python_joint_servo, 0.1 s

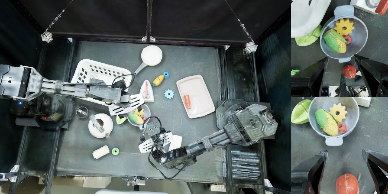R joints 29 23 7 -44 69 116, -88 -33 82, 59 28 -76, 41 -91 -2, 60. L joints 1 7 15 -4 55 -111, -13 51 116, -6 -22 -97, 40 -90 18, 48. Camera -164 -11 962, 26 1 -97, 5 -100 0
right.servo_j([0.501, 0.399, 0.128, -0.771, 1.206, 2.026])
right.gripper.move(0.060)
left.servo_j([0.024, 0.124, 0.268, -0.077, 0.960, -1.930])
left.gripper.move(0.048)

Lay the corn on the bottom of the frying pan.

right.servo_j([0.526, 0.416, 0.096, -0.820, 1.238, 2.055])
left.servo_j([0.034, 0.159, 0.190, -0.093, 1.055, -2.029])
left.gripper.move(0.047)
